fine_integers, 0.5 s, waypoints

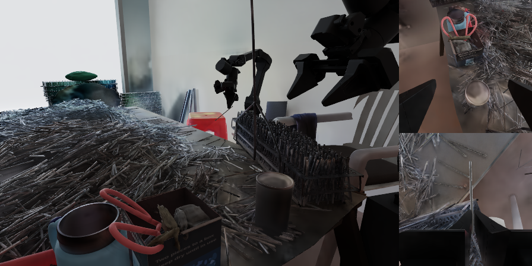R 220 -271 151, 23 41 -88, -47 -75 -47, 1. L 351 446 283, 75 2 -66, 2 -100 0, 86. Camera 641 804 332, -24 -93 -27, -97 25 0
22028,-27073,15101,-25652,7250,-1604,99,35058,44608,28265,-28536,-299,-12903,8600

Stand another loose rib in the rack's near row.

15006,-24741,18865,-21662,16662,3707,0,35057,44606,28291,-28526,-313,-12916,8600
